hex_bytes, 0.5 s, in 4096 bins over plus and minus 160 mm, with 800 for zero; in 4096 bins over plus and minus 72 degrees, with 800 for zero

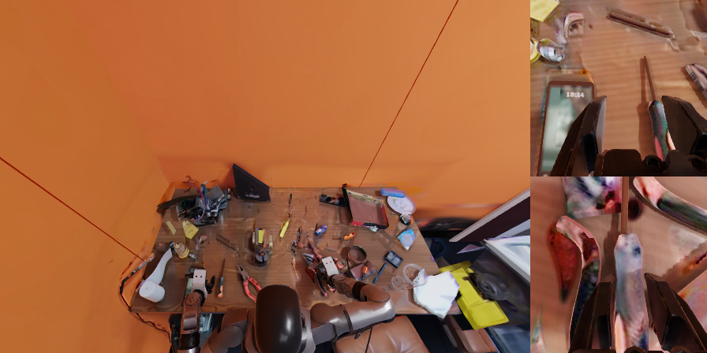R 254 1051 285, -16 87 47, 95 0 32, 25. L -276 973 254, 8 65 76, 99 1 -11, 45. Camera 1072, -2 76 65, 100 3 0

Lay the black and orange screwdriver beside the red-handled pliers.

8097F77FA7FF7FB809FFF8227CD8207F88098066F7
